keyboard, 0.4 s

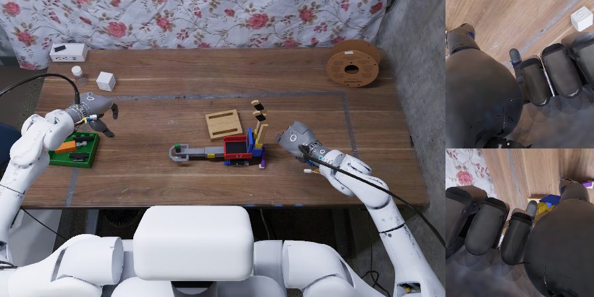R 214 1027 597, 23 85 48, 55 29 -78, 38, tips -56 -139 236, -53 -186 236, -23 -145 131, -4 -146 130, 13 -153 123. L -359 1024 667, 0 100 0, -1 0 100, 56, tips -67 140 220, -67 207 219, -29 158 121, -10 158 117, 5 162 110. Camera 1252, 0 87 50, 100 0 0

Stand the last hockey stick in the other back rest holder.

R> d21 w24 k9 e11 j8 z12 thumb -2 4 1 index -2 -5 1 L> z2
